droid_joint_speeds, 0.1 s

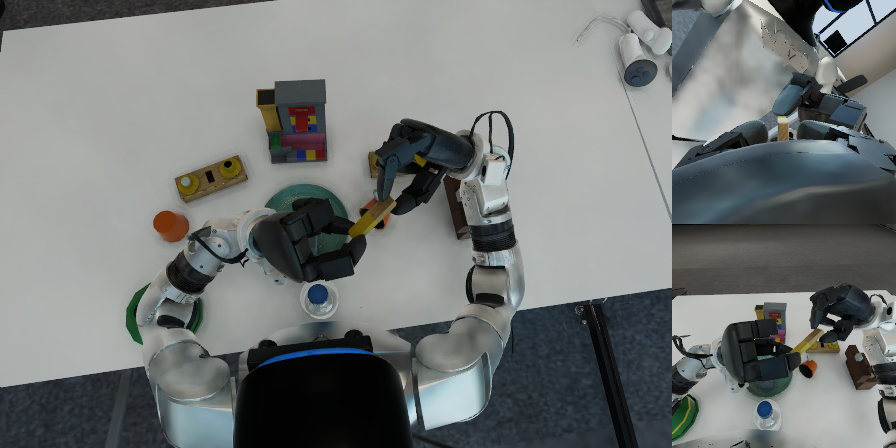R joints -30 -43 7 4 52 -18 59, 218 -97 280, -75 63 -19, 32 60 74, 22, tips -23 66 121, -22 102 122, -53 48 55. L joints -33 33 -33 -21 70 -33 52, 186 -54 257, 16 -95 -28, -75 -30 58, 21, tips 24 67 121, 28 104 118, 58 47 55. Camera 61 -17 725, 29 -3 -96, -10 -100 0

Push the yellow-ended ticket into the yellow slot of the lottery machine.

[-0.45, 0.09, -0.05, 0.88, 0.10, -0.09, 0.56, 0.69, 0.000, 0.000, 0.000, 0.000, 0.000, 0.000, 0.000, 0.000, 0.000, 0.00, 0.00, 0.00, 0.00, 0.00, 0.00, 0.00, 1.00, 0.000, 0.000, 0.000, 0.000, 0.000, 0.000, 0.000, 0.000, 0.000]
